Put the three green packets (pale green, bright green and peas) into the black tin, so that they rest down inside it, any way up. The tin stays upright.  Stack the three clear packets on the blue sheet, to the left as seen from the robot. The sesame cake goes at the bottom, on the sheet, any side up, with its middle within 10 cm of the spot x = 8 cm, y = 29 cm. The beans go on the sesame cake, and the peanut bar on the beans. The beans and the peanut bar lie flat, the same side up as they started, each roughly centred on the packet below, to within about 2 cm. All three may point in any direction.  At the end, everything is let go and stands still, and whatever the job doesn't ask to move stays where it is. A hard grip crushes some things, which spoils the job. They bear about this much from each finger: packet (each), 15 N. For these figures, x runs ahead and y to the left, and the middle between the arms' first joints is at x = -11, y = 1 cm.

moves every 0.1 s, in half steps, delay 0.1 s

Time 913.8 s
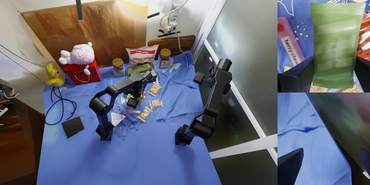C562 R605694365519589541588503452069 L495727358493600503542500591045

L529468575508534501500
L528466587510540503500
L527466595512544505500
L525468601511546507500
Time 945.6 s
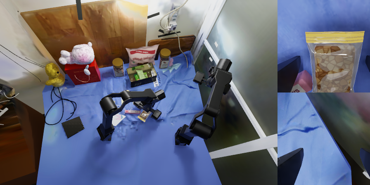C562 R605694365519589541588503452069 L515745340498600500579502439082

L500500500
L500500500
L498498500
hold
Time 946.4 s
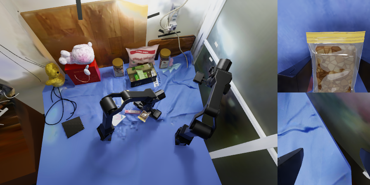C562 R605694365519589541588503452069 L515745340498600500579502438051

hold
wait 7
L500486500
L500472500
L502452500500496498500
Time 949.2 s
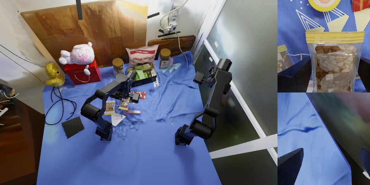C562 R605694365519589541588503452069 L476733357499600499598501479051

L399500488500470500500
L415500482500472500500
L432502479498476500500
L451502483500484500500
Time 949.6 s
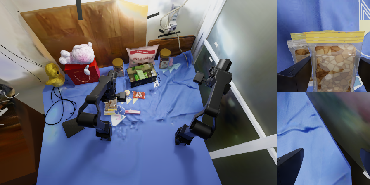C562 R605694365519589541588503452069 L456732355499600499600501499051

L473500489500490500500
L490500495
hold
hold
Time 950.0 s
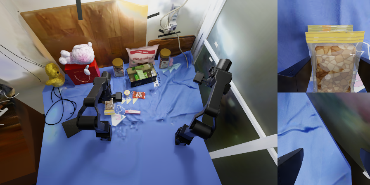C562 R605694365519589541588503452069 L451732353499600499600501505051

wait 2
L500504498
L500508500
L500510500
L500506500
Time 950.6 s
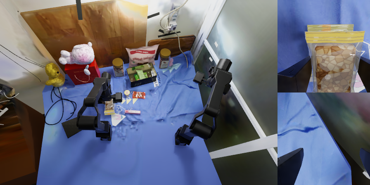C562 R605694365519589541588503452069 L451733352499600499600501505051

L500506500
L500510500
L500510500
L500506500
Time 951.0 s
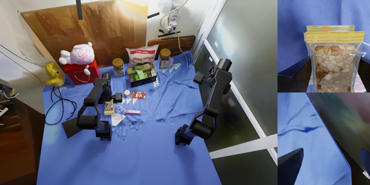C562 R605694365519589541588503452069 L451735352499600499600501505051

L500504500
L500506500
L500506500
L500506500
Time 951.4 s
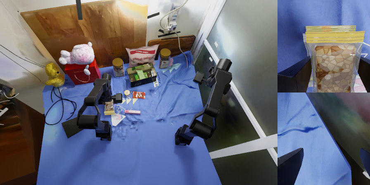C562 R605694365519589541588503452069 L451736352499600499600501505051

hold
L500500500
hold
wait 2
L500500502500500500534
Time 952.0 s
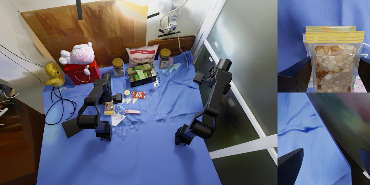C562 R605694365519589541588503452069 L451736352499600499600501505051

L500500500500500500534
L500500500500500500521
hold
hold
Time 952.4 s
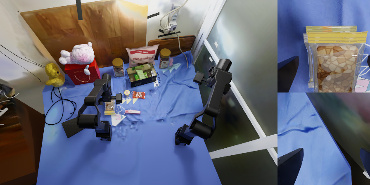C562 R605694365519589541588503452069 L451737352499600498600501505086

hold
L500480500
L500462500
L500434500
L500420500
L500412500
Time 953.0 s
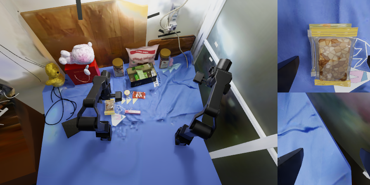C562 R605694365519589541588503452069 L451727353499600499600501505085

L500412500
L500448500
L500482500
hold
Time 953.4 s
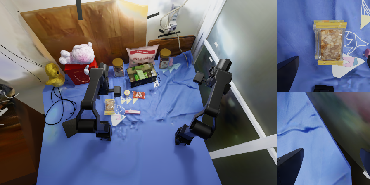C562 R605694365519589541588503452069 L451714353499600499600501505085

hold
hold
hold
hold
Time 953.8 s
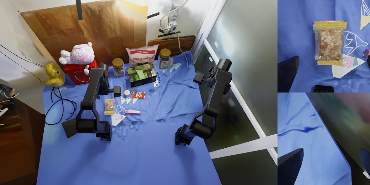C562 R605694365519589541588503452069 L451714353499600499600501505085

hold
hold
hold
hold
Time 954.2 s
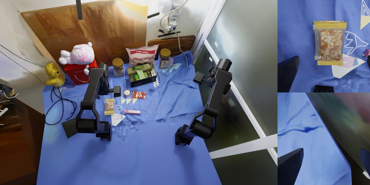C562 R605694365519589541588503452069 L451714353499600499600501505085

hold
hold
hold
hold
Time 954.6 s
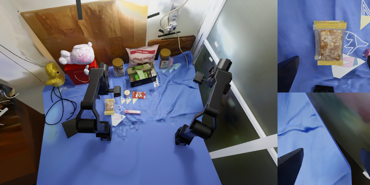C562 R605694365519589541588503452069 L451714353499600499600501505085

done
